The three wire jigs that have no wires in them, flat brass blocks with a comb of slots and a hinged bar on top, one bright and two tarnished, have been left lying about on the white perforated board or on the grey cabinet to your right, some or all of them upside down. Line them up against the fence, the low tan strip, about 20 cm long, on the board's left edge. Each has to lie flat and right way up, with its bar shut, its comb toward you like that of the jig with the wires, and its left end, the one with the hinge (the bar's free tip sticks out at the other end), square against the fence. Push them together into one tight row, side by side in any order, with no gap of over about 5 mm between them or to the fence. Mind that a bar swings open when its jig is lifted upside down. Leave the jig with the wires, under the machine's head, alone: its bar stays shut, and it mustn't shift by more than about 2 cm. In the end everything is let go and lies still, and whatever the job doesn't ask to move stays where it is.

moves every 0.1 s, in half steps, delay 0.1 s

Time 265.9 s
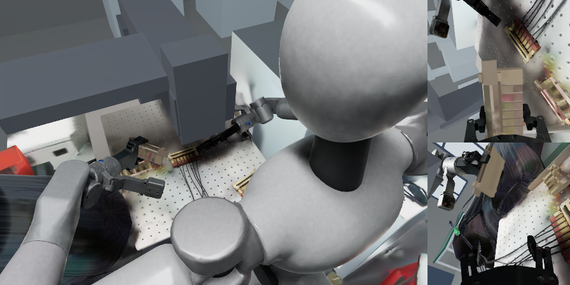C550 R493675397422503437461576552070e610641403 L450662381530553580474585454053e440604255

L522500429478488481490e533490449
L527496438481492483490e530492456
L527496449482494486490e526494466
L522496464489496491490e519496476
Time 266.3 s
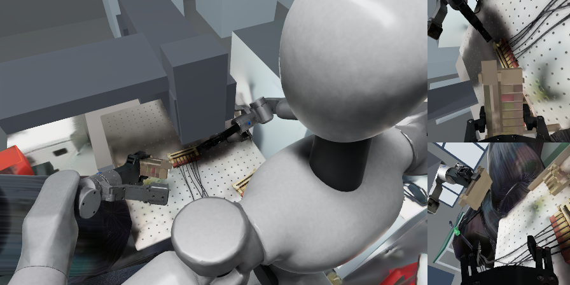C550 R493675397422503437461576552070e610641403 L455662367532561572490578438053e446602245

L513496480493498495490e513498486
L507498490e505500493
hold
hold
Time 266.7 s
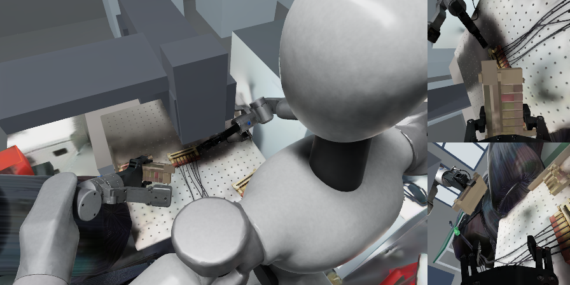C550 R493675397422503437461576552070e610641403 L457661363533563570494576435053e448602243

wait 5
L494506504498498499490e495502507
L479524517491492496490e481506524
L461548533481484494490e463510549
L450568544470478493490e450512574
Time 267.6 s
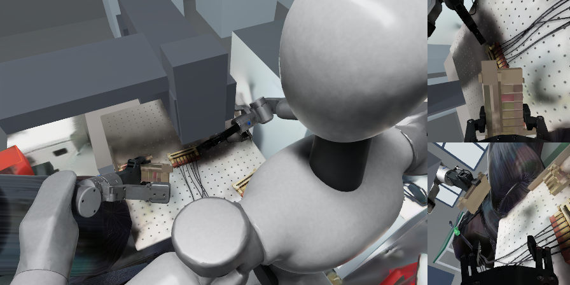C550 R493675397422503437461576552070e610641403 L454665365531566568499572431053e445602246

L449582545459474493490e446510594
L455590542453472492490e448508613
L462588536448472495490e456500625
L471578527444472497490e467494630
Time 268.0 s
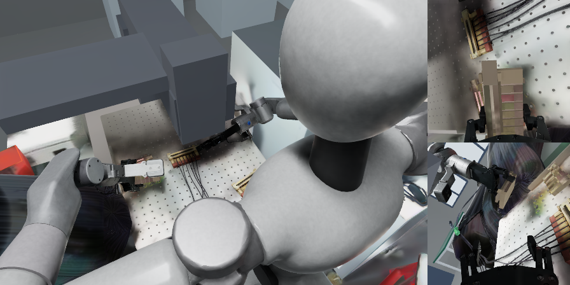C550 R493675397422503437461576552070e610641403 L444682373523584550519546413053e435604266

L483560519446474498490e479490628
L492542514452476501490e492486617
L495524511459478504490e500486600
L500512509468484503490e506488577
